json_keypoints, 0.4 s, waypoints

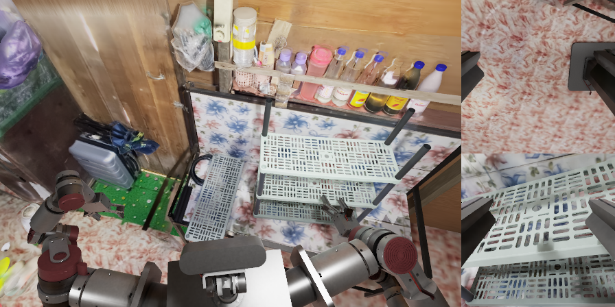R 313 -476 337, 92 0 -39, -13 -94 -32, 71. L 317 466 355, 1 1 -100, 1 -100 -1, 83. Camera -126 -17 1407, 56 -4 -83, -10 -100 -2
{"right": {"points": [203.1, -476.9, 384.2, 319.5, -433.6, 351.8, 307.4, -519.2, 322.4]}, "left": {"points": [315.8, 464.8, 474.8, 317.9, 415.1, 354.2, 316.8, 517.7, 355.5]}}

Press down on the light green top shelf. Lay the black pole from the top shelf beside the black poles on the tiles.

{"right": {"points": [231.0, -484.1, 393.8, 331.8, -447.6, 338.9, 332.0, -465.9, 330.8]}, "left": {"points": [339.5, 394.9, 510.8, 352.5, 328.4, 399.3, 365.6, 429.5, 387.7]}}
